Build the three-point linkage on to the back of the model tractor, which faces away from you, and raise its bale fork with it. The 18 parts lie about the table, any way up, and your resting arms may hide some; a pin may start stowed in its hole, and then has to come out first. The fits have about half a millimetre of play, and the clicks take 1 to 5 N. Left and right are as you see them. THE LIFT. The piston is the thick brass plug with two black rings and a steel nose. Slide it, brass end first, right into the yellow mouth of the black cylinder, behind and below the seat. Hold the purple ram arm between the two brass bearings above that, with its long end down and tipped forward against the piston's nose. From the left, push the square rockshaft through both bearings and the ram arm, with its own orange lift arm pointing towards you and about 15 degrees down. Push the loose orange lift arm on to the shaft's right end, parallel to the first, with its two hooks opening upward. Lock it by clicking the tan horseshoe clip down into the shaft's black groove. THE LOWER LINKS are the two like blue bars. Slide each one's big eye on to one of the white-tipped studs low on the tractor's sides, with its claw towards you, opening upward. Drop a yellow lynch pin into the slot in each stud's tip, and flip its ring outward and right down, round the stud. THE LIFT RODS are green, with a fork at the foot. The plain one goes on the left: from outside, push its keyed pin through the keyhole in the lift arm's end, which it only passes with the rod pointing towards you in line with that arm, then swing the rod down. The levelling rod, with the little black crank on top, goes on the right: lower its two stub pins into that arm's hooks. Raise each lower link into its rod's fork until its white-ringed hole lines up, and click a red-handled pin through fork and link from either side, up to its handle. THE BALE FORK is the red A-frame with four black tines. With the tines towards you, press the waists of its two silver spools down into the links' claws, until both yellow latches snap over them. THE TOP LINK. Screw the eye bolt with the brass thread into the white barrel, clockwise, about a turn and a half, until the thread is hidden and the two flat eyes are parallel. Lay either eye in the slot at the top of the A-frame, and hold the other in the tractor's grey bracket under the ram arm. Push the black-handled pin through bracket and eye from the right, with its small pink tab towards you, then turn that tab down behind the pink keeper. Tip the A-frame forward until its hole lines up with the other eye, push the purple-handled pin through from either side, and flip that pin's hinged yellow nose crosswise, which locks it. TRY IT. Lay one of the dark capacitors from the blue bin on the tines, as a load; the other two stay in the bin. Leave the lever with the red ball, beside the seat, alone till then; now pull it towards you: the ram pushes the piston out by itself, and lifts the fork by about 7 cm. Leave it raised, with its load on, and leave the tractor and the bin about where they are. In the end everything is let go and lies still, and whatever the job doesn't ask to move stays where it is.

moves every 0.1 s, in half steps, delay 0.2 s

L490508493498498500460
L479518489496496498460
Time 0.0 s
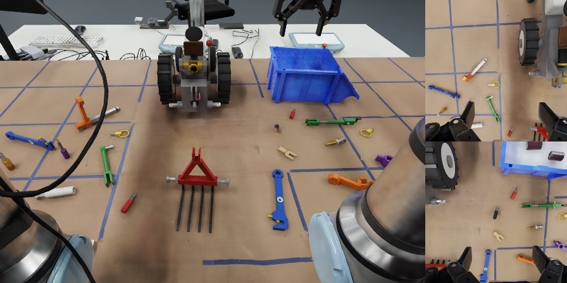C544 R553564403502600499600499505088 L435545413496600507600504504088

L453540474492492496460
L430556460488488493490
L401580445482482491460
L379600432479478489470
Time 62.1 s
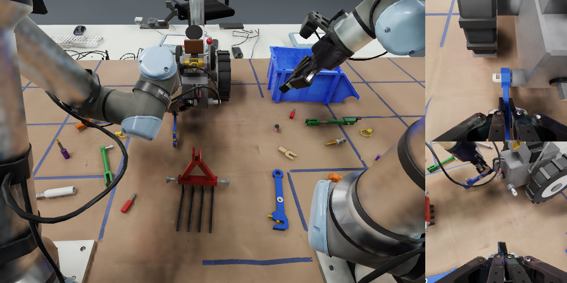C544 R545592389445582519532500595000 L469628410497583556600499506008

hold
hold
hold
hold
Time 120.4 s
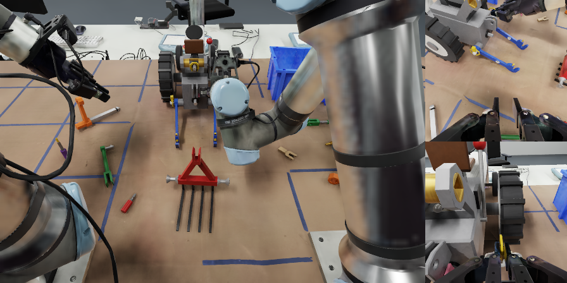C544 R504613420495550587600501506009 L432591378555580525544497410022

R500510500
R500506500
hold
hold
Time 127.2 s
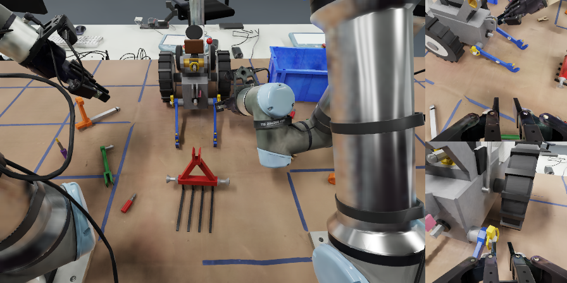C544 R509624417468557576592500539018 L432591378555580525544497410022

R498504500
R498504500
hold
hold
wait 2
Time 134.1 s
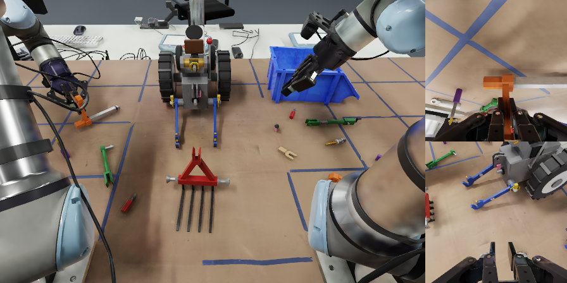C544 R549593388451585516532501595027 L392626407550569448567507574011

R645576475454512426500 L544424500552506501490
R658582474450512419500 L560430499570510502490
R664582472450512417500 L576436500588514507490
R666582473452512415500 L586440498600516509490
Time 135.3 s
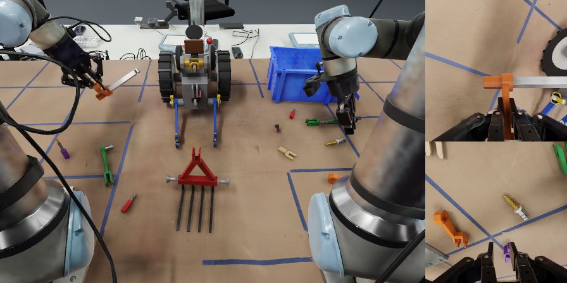C544 R602621379540585466553508584027 L416605408533592523582460540011

R556528493490502467500 L598438493595518563490
R534516496493502480500 L596436493593514567490
R518510497497500490500 L591438491585510564490
R508504498 L583444490577508562490
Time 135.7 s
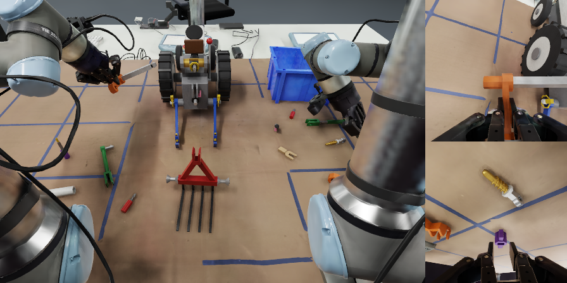C544 R614626378557571459556502583027 L428599408516580557594470517011

R504502498 L567454489559504551490
R500502500 L553464491546502540490
L534476492531500526490
L520486495517500517490
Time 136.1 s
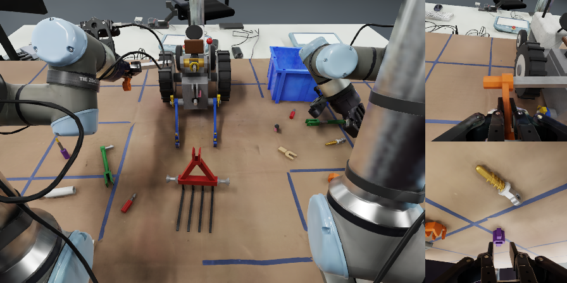C544 R615627377559569459556501583027 L438592408500560580599491506011

L510494497510500509490
L504498498504500504490
hold
hold
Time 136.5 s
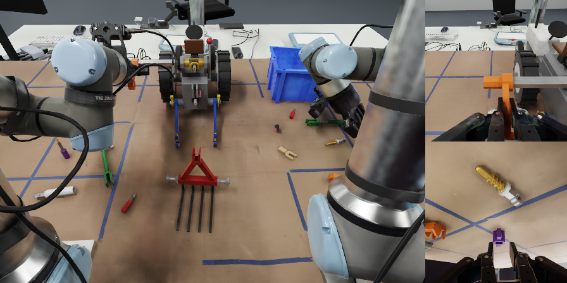C544 R615627377560569458556501583027 L441590408496551586600499506011

hold
hold
R506506494
R512512491
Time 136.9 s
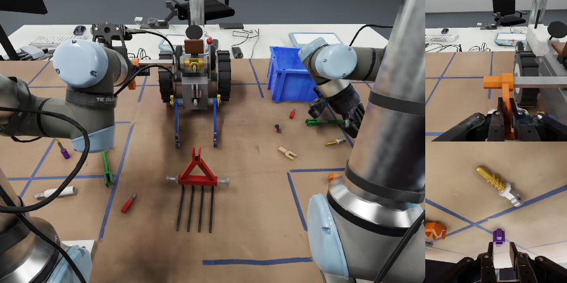C544 R615627377560569458556502583027 L441590407495551586600500506011

R527526481502502502500
R539540474504502502500
R545546472
R548548470
R543544472
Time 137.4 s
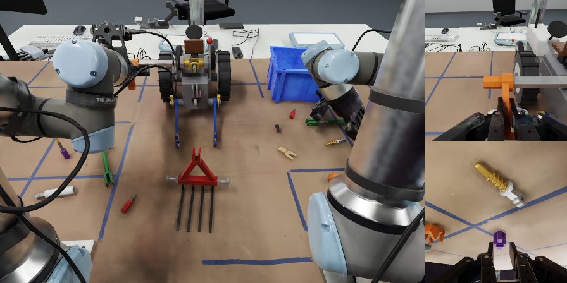C544 R618631375559570459556501583027 L441590407495551586600500506011

R539540474
R531534480
R525526483
R517518489
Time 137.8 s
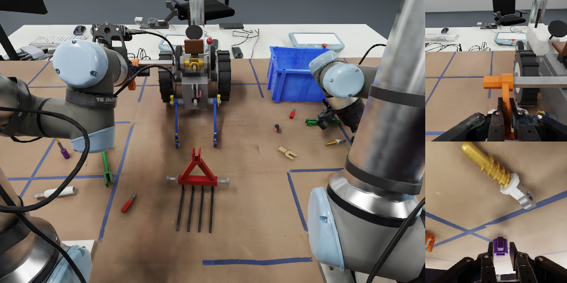C544 R622635372558570459557501582027 L441590407495551586600500506011

R510510493
R506506496500500500474
R504502498500500500474
R504500500500500500474
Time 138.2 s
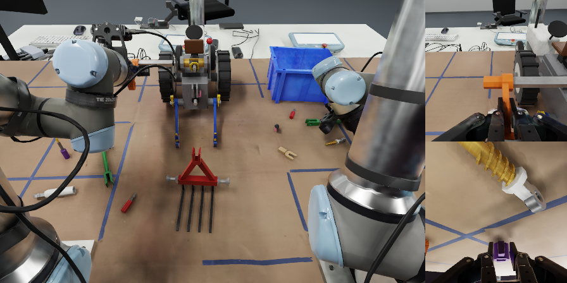C544 R624638371558570459557501582027 L441590407495551586600500506011

hold
R502500500500500500481
R502500500500500500491
R500500500500500500491
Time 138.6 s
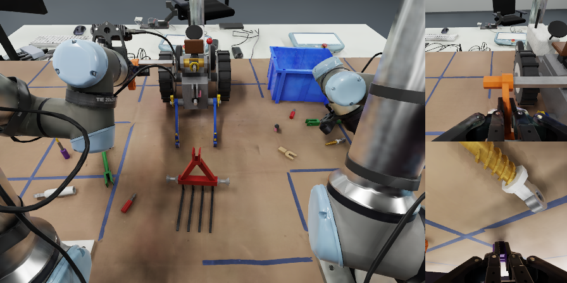C544 R625638371558570459557501582010 L441590407495551586600500506011

R500500500500500500491
hold
R500492500
R500484500
R496464500
R492444502502500502491
R467428510501498512491
R443416517503496520491
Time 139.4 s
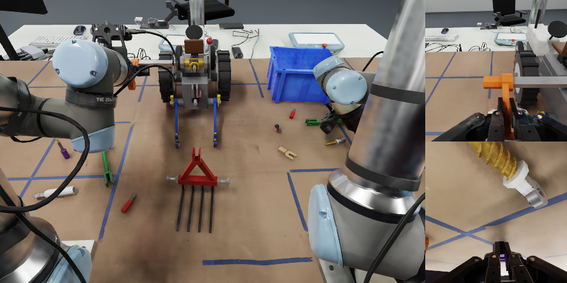C544 R625637370558570459557501582010 L441590407495551586600500506011

R402416527504492534491
R368416537506490546491
R336422544507486558491
R313424548509484567491
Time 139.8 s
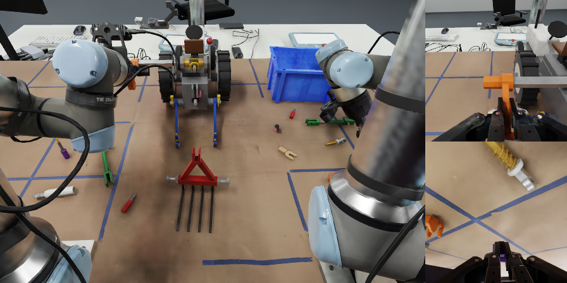C544 R619628372553575460555505583010 L441590407495551586600500506011

R299426552510480571491
R293426553512478571491
R289426555514476571491
R287426555518476571491
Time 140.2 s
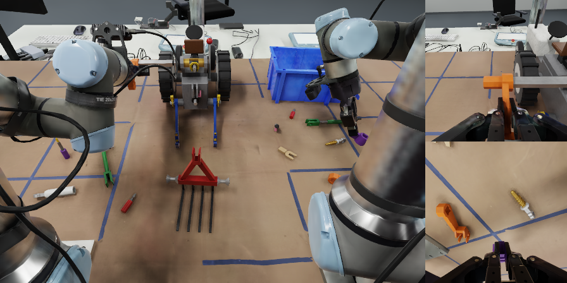C544 R598619378534587465547516587010 L441590407495551586600500506011

R287426557520476571491
R287424557522474571491
R287424557526474569491
R287424555529474568491
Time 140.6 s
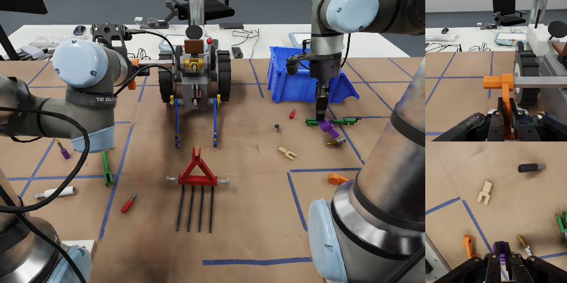C544 R573611384510596474533522592010 L441590407495551586600500506011

R287422553531474568491
R287420551533474566491
R287416547537476564491
R289414543539476564491
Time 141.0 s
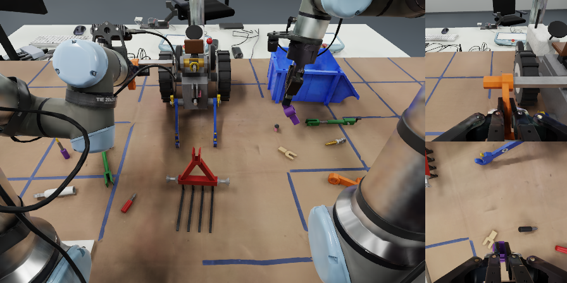C544 R548603391484597484517519597010 L441590407495551586600500506011

R290412539541476562491
R290412535543476562491
R292412531543478558491
R294412531545480558491
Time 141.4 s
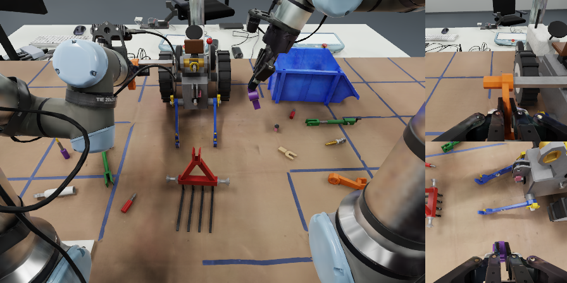C544 R523594397460591496504506600010 L441590407495551586600500506011

R316416537541482550491
R336420542538486546491
R377430546528488534491
R411440549521492525491
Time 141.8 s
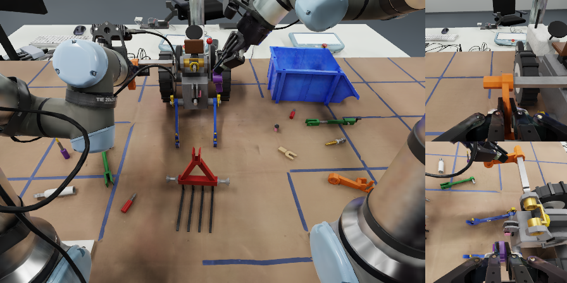C544 R499584402439579508497487599010 L441590407495551586600500506011

R446452545513494517491
R468464538507496510491
R483476527504498506491
R489486515
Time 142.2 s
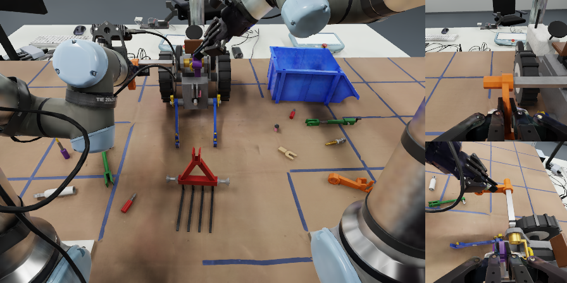C544 R487576408430570513495477597010 L441590407495551586600500506011

R494492508
R496494504
R496496502
R498496500
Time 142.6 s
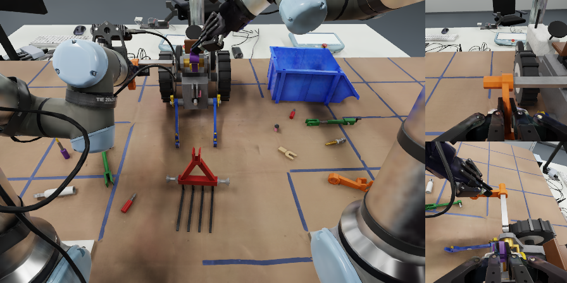C544 R486575410429569513495476597010 L441590407495551586600500506011

R498496500
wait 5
R500502500
R500504502
R500504502
R500506504502498500491
R500508504
R500510506
R500508504
R502508506
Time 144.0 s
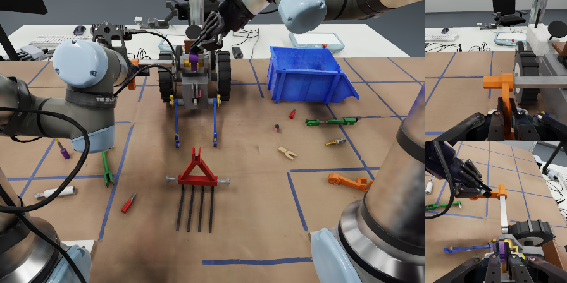C544 R485574410428568513494475597010 L441590407495551586600500506011

R502508506
R502508506
R502508506
R502508508
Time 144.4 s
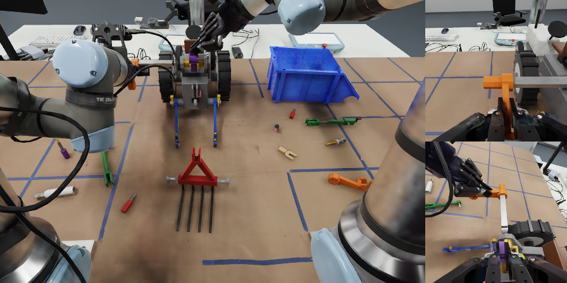C544 R485575411428568513494475597010 L441590407495551586600500506011

R502506506
R502506508
R502506508
R502506506
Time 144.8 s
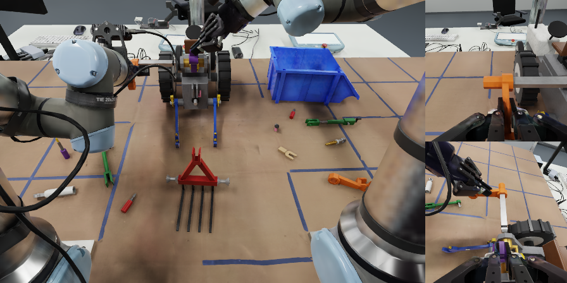C544 R485576411428568513494475597010 L441590407495551586600500506011

R502506506
R502506506
R502506506
R502504506
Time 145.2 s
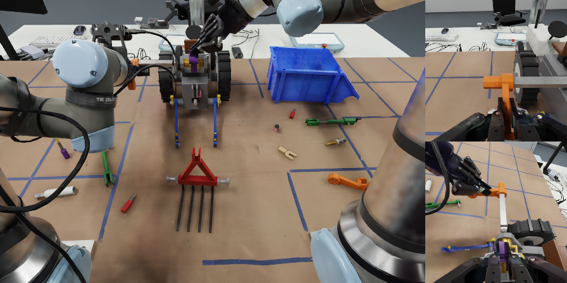C544 R485576412428568513494475597010 L441590407495551586600500506011

R502504504
R502502504
R502502502
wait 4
R500504504
R500510508
R499514512
R499518516
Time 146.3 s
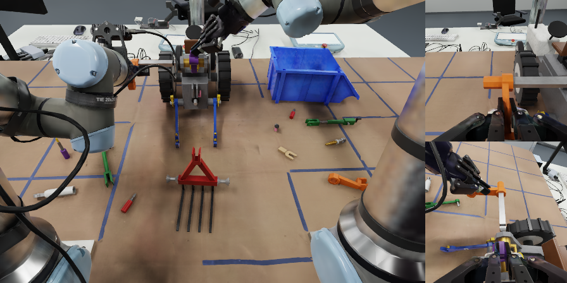C544 R485577412428568513494475597010 L441590407495551586600500506011

R499518516
R499520518
R499516514
R501514512
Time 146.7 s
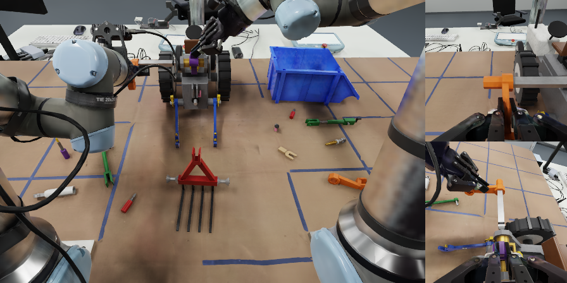C544 R485579414428568513494475597010 L441590407495551586600500506011

R502508508
R502504506
R502502504
hold
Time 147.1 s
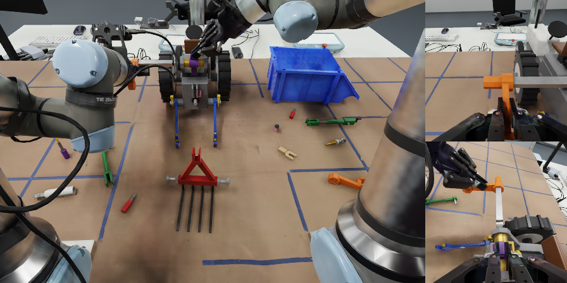C544 R485581415428568513494475597010 L441590407495551586600500506011

hold
hold
R500500502
R500500502498498500491
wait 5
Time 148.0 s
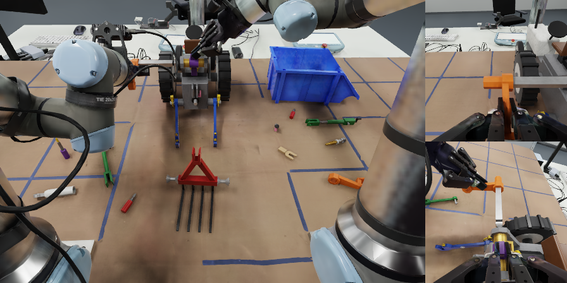C544 R485581416428568512493476597010 L441590407495551586600500506011

hold
hold
hold
hold
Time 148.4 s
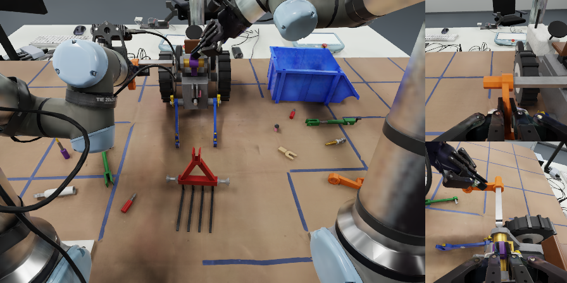C544 R485581416428568512493476597010 L441590407495551586600500506011

hold
hold
R498500500502500502491
R498500500
R498500498
R498502498
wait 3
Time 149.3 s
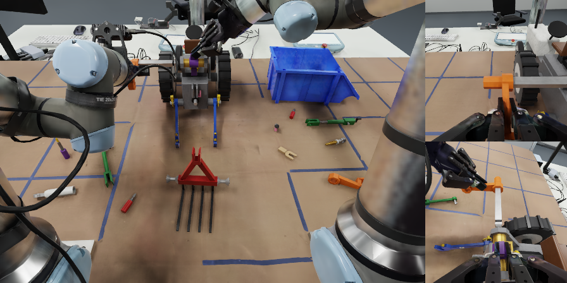C544 R485581416427568512493475597010 L441590407495551586600500506011

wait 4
L502500498
L504500498498498500490
L504498498
L506498498
L506496500498498498490
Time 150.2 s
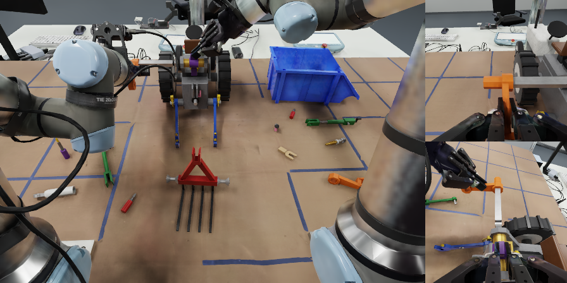C544 R485581416427568513493475597010 L441590407495551586600500506011

L506496500
L506496500
L506496500
L506498500
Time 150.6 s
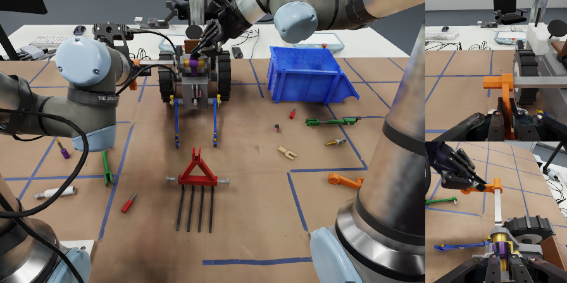C544 R485581416427567513493475597010 L442590407495552585600500506011

L506498502
L506498502
L506498502
L506500502
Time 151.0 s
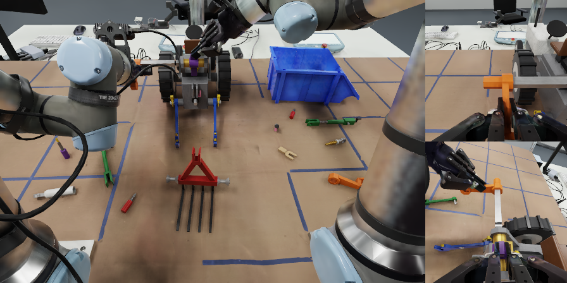C544 R485581416427567512493475597010 L443590407495552585600499507011

L506500500
L506500500
L508500500
L508500502
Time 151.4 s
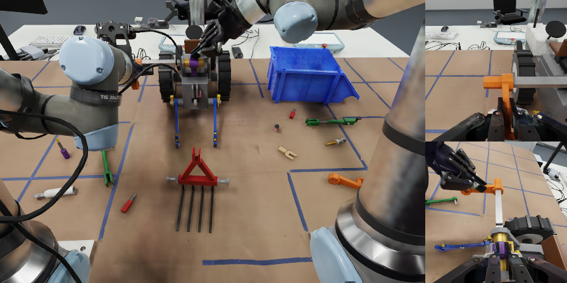C544 R485581416427568512493475597010 L444590407495552585600499507011

L508500502
L508500502
L508500500
L508500500
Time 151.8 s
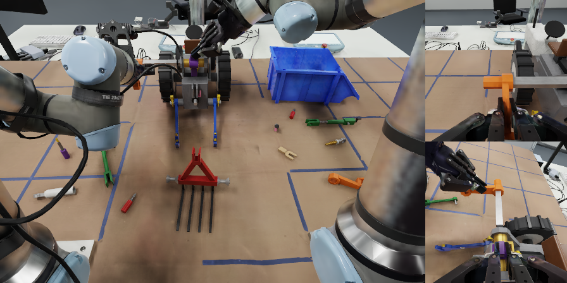C544 R485581416427568512493476597010 L445590407495552585600499507011

L508500500
L508500500
L508500502
L506500502
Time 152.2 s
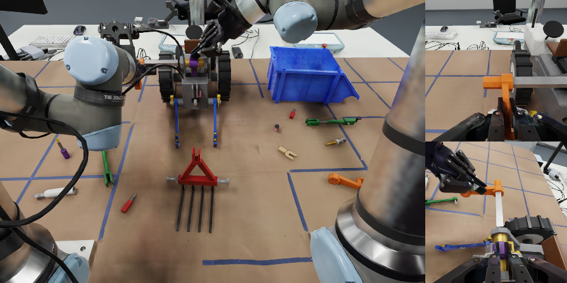C544 R485581416427568512493476597010 L446590407495552585600499507011

L506500502
L506500502
L506500500
L508500500
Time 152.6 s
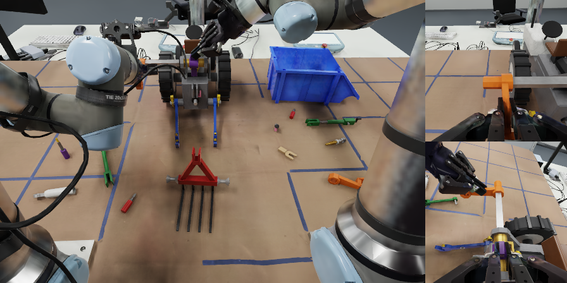C544 R485581416427568512493476597010 L447590407495552585600499507011

L508500500
L508500500
L508500502
L506500502
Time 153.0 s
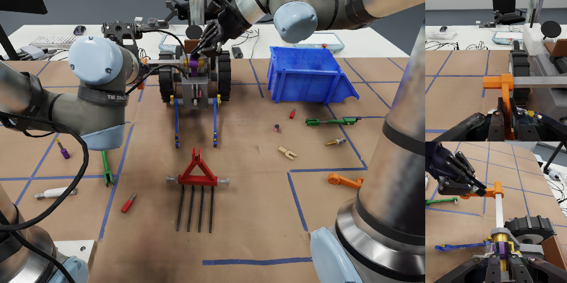C544 R485581416427568512493476597010 L447590407495552585600499507010

L506500502
L506500502
L506500500
L506500500
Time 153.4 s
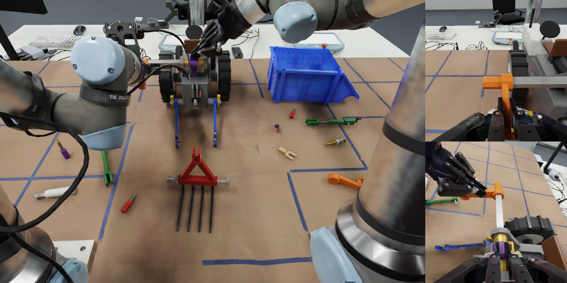C544 R485581416427568512493476597010 L448589407495552585600499507010

L506500500
L508500500
L506500502
L508500502
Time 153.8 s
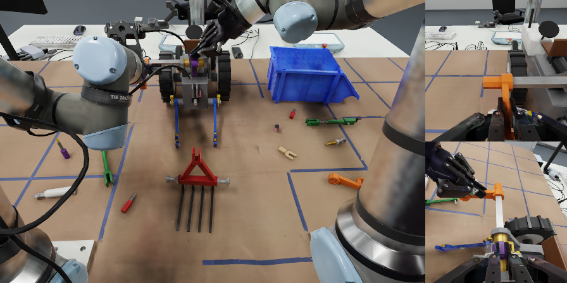C544 R485581416427568512493476597010 L449589407495552585600499507010

L508500502
L506500502
L506500500
L506500500
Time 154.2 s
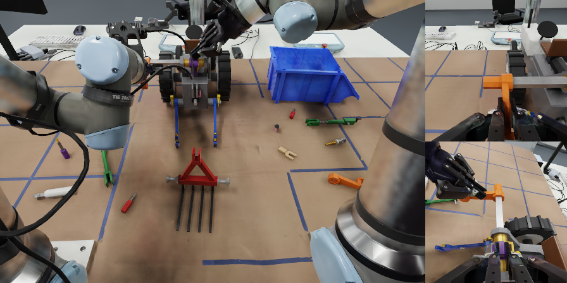C544 R485581416427568512493475597010 L450589408495552585600499507010

L506500500
L506500500
L506500502
L504500502
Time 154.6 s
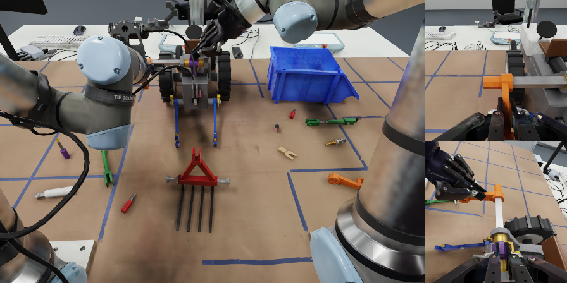C544 R485581416427568512493475597010 L451589408495552585600499507010

L504500502
hold
hold
hold
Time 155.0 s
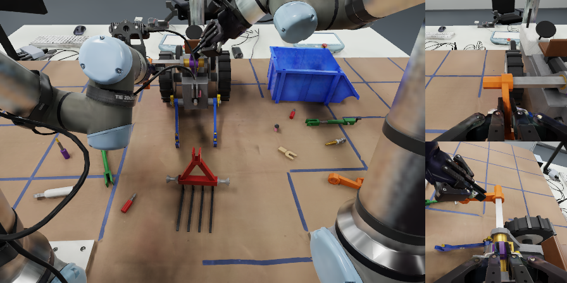C544 R485581416427568512493475597010 L451589408495552585600499507010

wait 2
R502500500500500500514
R502500500500500500510
R502500500500500500510
R502500500500502500510
R502498500498502500509
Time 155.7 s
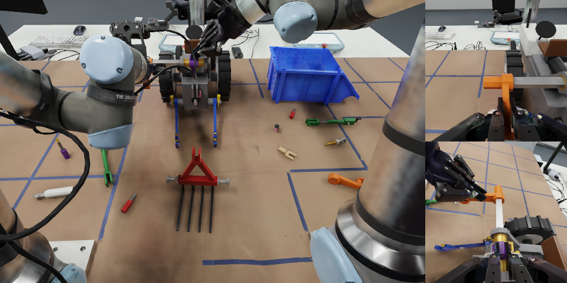C544 R485581416427568512493475597010 L451589408495552585600499507011

hold
hold
hold
hold
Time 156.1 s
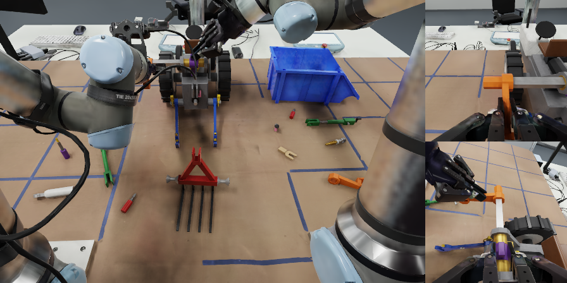C544 R485581416427568512494476597019 L452589408495552585600499507011

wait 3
R504496500
R510492499
R526484493
R543478488500502498500
R573482474494508498500
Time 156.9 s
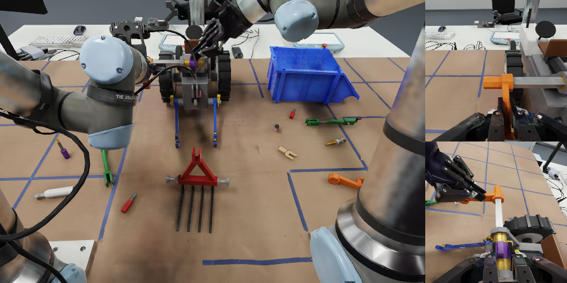C544 R485580416428568512494476597019 L452589408495552585600499507011

R600488459490512495500
R631508443484520491500
R654524430481526489500
R670540419477532487500
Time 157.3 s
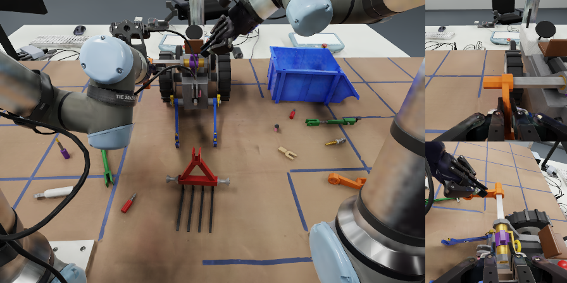C544 R493578413429569513496478597019 L452589408495552585600499507011

R681552411475538485500
R685558407475540485500
R687560406475542485500
R675558411477538487500
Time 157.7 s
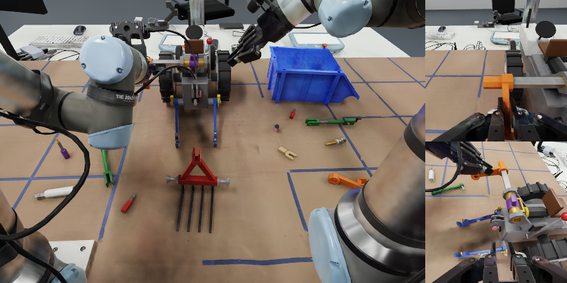C544 R513581405434574516508486599019 L452589408495552585600499507011

R663554416479536489500
R630544431482530491500
R601536445486524493500
R566524463490516495500
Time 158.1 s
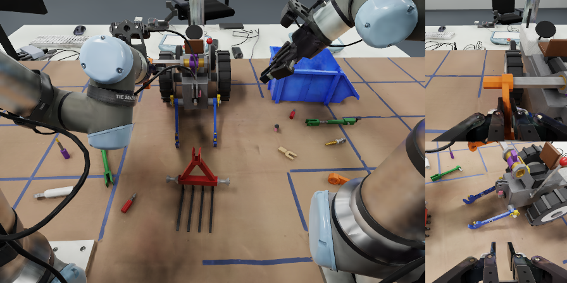C544 R535588394442579519524495597019 L452589408495552585600499507011

R539516478494508498500
R521510487
R508506492
R502504496
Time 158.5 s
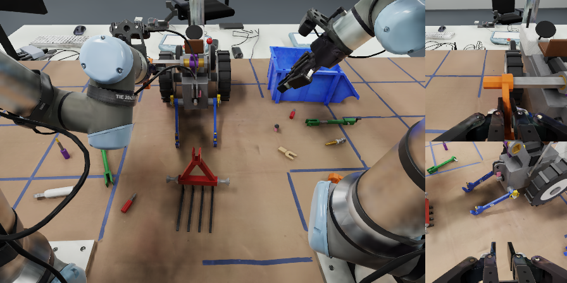C544 R545591389445581519531499595019 L452589408495552585600499507011

R500504496
hold
hold
L502500500
L504500500
